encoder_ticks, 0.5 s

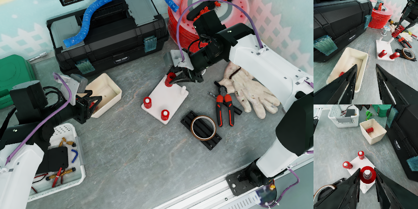R joints 5 107 89 -56 -46 -70, 393 -151 159, 13 73 -67, 99 -16 2, 30. L joints -12 103 78 -24 40 22, 426 101 166, 35 -75 -56, -81 -54 21, 41. Camera 142 11 753, 29 -13 -95, -39 -92 0
2101,3270,3065,1409,1522,1248,30,1906,3221,2935,1780,2506,2295,41

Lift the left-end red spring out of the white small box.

2041,3234,2985,1402,1620,1157,0,1855,3222,2967,1713,2283,2081,42
